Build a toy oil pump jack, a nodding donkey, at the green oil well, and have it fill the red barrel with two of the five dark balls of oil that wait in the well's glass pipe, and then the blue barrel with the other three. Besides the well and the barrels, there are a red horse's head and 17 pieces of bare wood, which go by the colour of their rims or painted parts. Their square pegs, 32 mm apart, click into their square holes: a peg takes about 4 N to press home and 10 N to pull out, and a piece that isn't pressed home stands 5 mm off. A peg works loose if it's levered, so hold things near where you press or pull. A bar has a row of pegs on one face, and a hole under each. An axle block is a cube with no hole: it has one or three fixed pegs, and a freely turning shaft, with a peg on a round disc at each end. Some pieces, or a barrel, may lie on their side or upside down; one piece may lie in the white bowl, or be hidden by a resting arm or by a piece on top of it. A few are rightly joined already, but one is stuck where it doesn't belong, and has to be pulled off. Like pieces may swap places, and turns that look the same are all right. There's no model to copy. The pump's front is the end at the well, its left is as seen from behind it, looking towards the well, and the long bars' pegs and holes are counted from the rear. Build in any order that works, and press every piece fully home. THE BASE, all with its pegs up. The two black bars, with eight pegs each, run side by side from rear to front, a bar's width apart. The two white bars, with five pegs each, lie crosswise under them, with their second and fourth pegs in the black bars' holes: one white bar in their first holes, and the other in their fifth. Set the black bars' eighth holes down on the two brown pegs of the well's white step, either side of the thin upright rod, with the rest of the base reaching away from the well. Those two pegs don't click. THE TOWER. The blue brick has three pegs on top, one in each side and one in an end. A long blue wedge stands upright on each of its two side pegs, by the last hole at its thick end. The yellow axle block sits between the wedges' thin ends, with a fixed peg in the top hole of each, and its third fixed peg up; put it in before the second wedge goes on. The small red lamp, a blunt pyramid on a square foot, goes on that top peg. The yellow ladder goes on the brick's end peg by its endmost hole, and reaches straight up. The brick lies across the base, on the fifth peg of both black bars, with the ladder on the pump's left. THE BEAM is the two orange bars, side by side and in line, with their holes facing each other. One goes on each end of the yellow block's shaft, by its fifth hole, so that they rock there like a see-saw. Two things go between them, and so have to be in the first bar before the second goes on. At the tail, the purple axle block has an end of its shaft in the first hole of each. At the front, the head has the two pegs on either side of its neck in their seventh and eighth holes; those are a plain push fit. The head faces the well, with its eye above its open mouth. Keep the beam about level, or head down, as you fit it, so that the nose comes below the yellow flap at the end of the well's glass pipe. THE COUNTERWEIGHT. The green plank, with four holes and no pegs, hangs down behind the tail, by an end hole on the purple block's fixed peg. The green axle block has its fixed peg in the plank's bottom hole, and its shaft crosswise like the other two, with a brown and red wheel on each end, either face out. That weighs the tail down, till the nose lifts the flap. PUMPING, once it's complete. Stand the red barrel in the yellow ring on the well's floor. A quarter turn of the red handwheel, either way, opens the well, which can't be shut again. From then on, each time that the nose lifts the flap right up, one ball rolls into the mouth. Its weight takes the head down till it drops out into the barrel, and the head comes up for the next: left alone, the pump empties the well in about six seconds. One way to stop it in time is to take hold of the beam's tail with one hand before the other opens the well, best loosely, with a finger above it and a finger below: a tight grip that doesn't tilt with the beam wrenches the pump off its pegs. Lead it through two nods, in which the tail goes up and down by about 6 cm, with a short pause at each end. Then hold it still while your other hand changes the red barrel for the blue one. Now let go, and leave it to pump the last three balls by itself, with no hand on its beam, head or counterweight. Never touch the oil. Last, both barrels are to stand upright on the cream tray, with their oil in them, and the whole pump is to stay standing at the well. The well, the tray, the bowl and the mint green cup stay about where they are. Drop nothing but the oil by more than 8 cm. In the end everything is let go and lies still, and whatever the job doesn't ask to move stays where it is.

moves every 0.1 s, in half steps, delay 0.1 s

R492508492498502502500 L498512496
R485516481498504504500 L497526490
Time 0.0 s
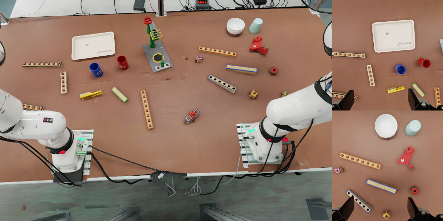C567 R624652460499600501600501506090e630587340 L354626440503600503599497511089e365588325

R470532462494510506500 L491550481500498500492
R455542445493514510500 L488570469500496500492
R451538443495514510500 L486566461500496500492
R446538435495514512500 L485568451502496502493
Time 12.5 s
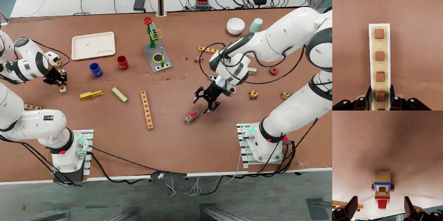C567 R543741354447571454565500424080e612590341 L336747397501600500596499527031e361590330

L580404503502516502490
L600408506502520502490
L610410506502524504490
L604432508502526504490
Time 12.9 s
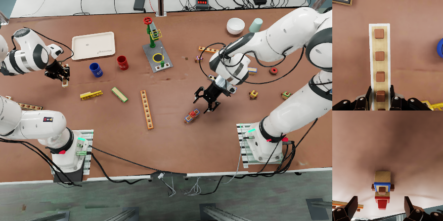C567 R543741354447571454565500424080e612590341 L349734398502600500598498520031e364586315

L594450509502526506490
L580468509502524506490
L578484511502526506490
L581494513502528504490
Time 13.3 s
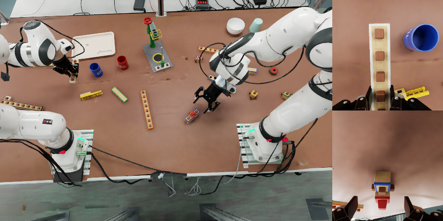C567 R543741354447571454565500424080e612590341 L365725398502600500600498507031e366585305

L587498515502530504490
L591498517500530502490
L595498520500530502490
L597498526500530500490
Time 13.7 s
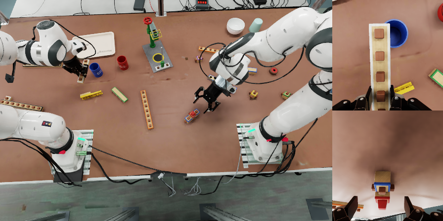C567 R543741354447571454565500424080e612590341 L378725398500600500600500492031e368585305

L571500526500522500490
L573504526498522500490
L580508529498524500490
L594512530496528498490
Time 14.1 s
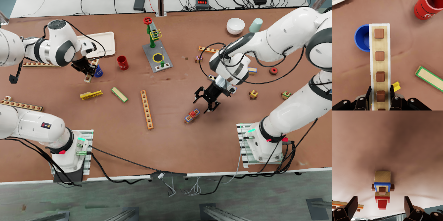C567 R543741354447571454565500424080e612590341 L389723398499600502598501480032e369585305

L606514532496532498490
L612518533494534498490
L614520533494534498490
L584522531494526498490
